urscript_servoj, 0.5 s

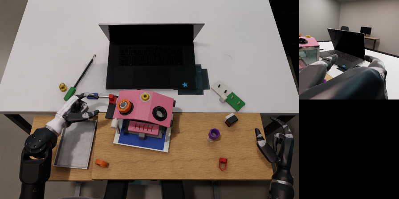R joints -5 -19 -17 -15 2 13 2, 437 -331 195, 74 66 11, 65 -75 12, 50, tips 11 85 165, 12 154 178, -5 101 117, -19 108 113, -38 117 110. L joints -21 22 7 -1 -15 26 -27, 485 191 143, 18 -98 2, 98 18 1, 42, tips 10 97 159, 11 162 162, 26 112 111, 34 109 111, 57 108 108. Camera 133 -19 880, 47 4 -88, 9 -100 0
servoj([-0.0803, -0.3394, -0.2939, -0.2641, 0.0336, 0.2291, 0.0307]) # right
rq_move(57) # right
set_thumb([0.011, 0.085, 0.165]) # right
set_index([0.012, 0.154, 0.178]) # right
set_middle([-0.005, 0.101, 0.117]) # right
set_ring([-0.019, 0.108, 0.113]) # right
set_little([-0.038, 0.117, 0.110]) # right
servoj([-0.3610, 0.3889, 0.1282, -0.0249, -0.2698, 0.4457, -0.4672]) # left
rq_move(86) # left
set_thumb([0.010, 0.097, 0.159]) # left
set_index([0.011, 0.162, 0.162]) # left
set_middle([0.026, 0.112, 0.111]) # left
set_ring([0.034, 0.109, 0.111]) # left
set_little([0.057, 0.108, 0.108]) # left

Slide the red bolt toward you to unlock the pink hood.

servoj([-0.1144, -0.4294, -0.3262, -0.2069, -0.0491, 0.1132, 0.0003]) # right
rq_move(66) # right
servoj([-0.4722, 0.4626, 0.0836, 0.1837, -0.4597, 0.3610, -0.5917]) # left
rq_move(109) # left
set_thumb([0.010, 0.098, 0.159]) # left
set_index([0.011, 0.160, 0.162]) # left
